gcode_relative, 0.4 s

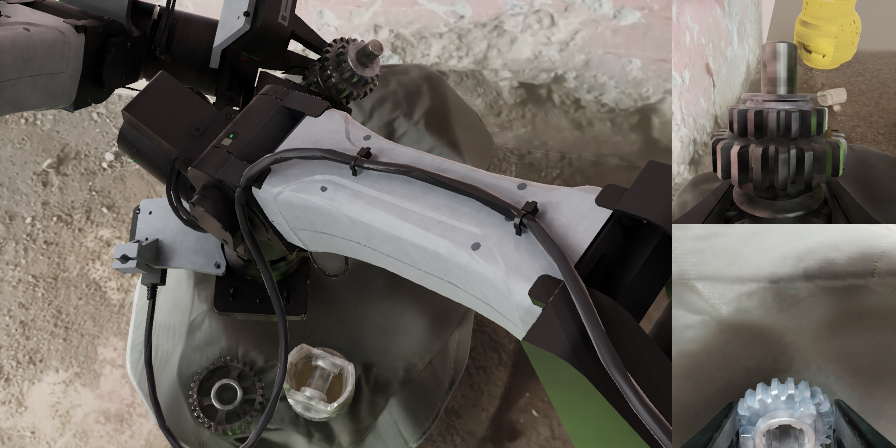R 265 65 17, 7 10 -99, 100 0 7, 45. L 390 9 109, -9 -97 -24, -100 9 3, 39. Camera 25 -15 702, 39 3 -92, 4 -100 -2

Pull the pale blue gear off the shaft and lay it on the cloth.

T1 G91 G1 X1.3 Y1.3 Z3.2 A0.3 B-0.4 C0.0 S35.9
T2 G91 G1 X0.0 Y0.0 Z0.0 A0.0 B0.0 C0.0 S0.0
